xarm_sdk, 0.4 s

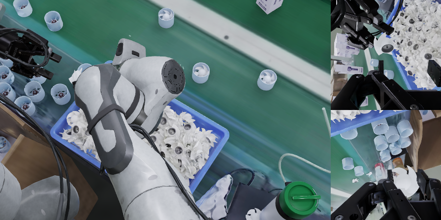R 348 450 265, -13 73 -67, -96 9 27, 40. L 334 537 261, 27 -87 -41, -45 26 -85, 66. Camera 61 -18 1220, 33 24 -91, 59 -81 0
right.set_servo_cartesian([348.0, 450.0, 265.3, 157.9, 43.5, -110.7])
right.set_gripper_position(385)
left.set_servo_cartesian([334.0, 537.3, 261.4, -115.4, -18.9, -153.8])
left.set_gripper_position(644)

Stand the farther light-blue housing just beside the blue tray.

right.set_servo_cartesian([346.9, 448.9, 264.9, 134.1, 15.2, -155.7])
right.set_gripper_position(5)
left.set_servo_cartesian([330.3, 570.2, 227.5, -123.9, -29.7, -140.4])
left.set_gripper_position(636)
